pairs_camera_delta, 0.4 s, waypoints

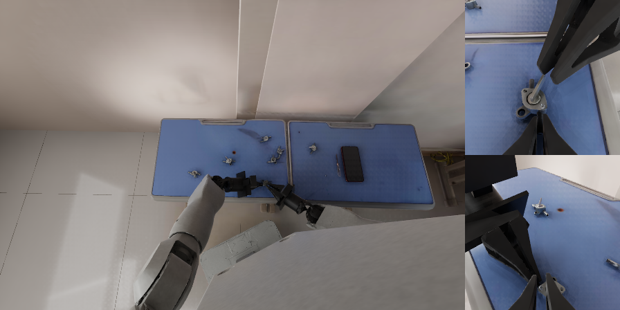R 149 127 943, -76 -46 46, 61 -75 25, 8. L 113 128 985, 88 7 46, 6 96 -26, 5. Base. Head -26 70. Camera 975, 0 -34 -94

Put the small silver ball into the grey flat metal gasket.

R: position x=+52 y=+1 z=-6 rotation rx=-5.4 ry=+8.0 rz=+1.7 grip=+17 | L: position x=+3 y=+1 z=-1 rotation rx=+0.0 ry=+0.2 rz=+0.2 grip=-3 | base forward=+0 left=+0 turn_left=+0.0
